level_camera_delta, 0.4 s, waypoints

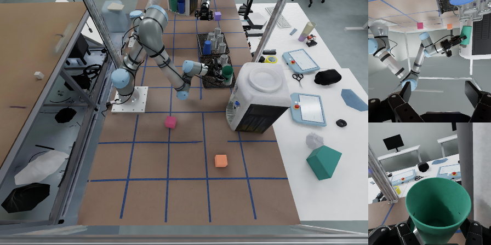R 288 829 838, 92 37 12, 2 25 -97, 71. L 143 743 1384, -16 0 -99, 98 -6 -16, 87. Camera 1004, -2 88 48, 100 2 0

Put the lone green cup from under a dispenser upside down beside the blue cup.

R496462693547500482460 L500500500500500500501
